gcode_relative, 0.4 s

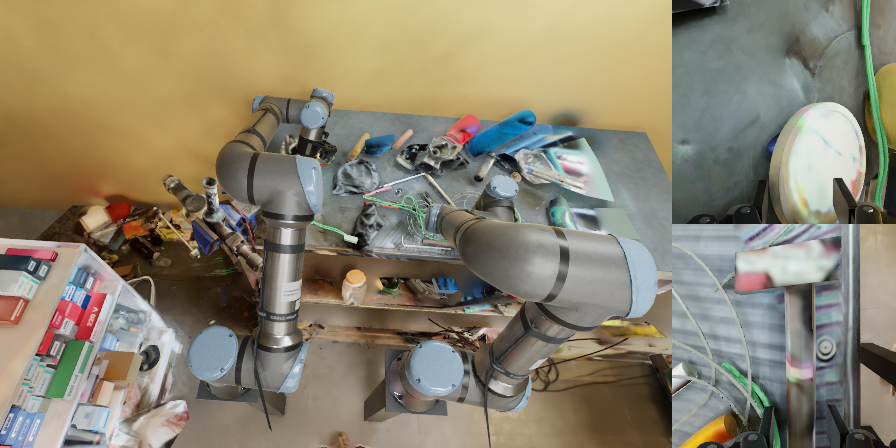R 430 -431 16, 0 0 -100, -100 3 0, 39. L 630 141 33, -49 27 -83, -72 40 56, 49. Camera -167 -18 1088, 51 1 -86, 6 -100 2

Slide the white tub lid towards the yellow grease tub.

T1 G91 G1 X46.3 Y43.8 Z53.0 A0.0 B0.0 C0.0 S38.8
T2 G91 G1 X-9.0 Y3.3 Z10.5 A0.0 B0.0 C0.0 S48.2
